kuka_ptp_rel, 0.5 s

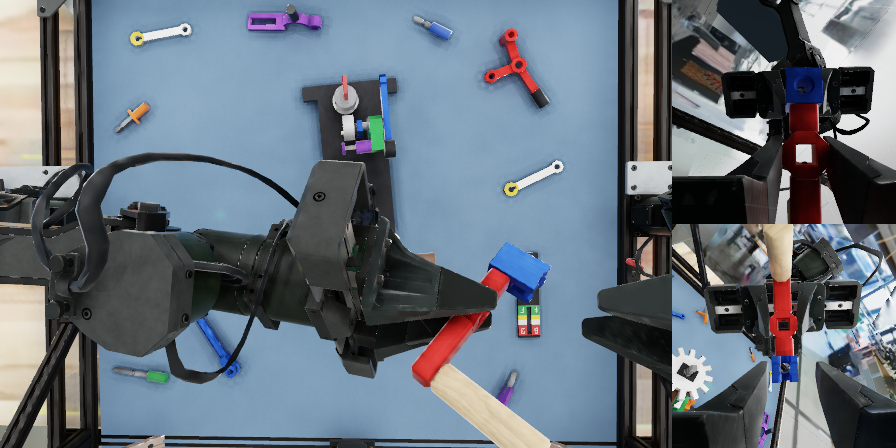R joints 25 66 90 -45 31 -40, -53 -145 457, 13 95 -29, 64 14 76, 28. L joints -6 98 79 32 0 -126, -54 -71 437, -10 -96 25, 61 14 78, 24. Camera 4 2 697, -2 3 -100, 0 -100 -3

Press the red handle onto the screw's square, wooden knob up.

R: GRIP(28.0)
L: PTP_REL {A1 -0.65, A2 -0.14, A3 0.15, A4 1.43, A5 0.10, A6 -2.16}
L: GRIP(0.0)
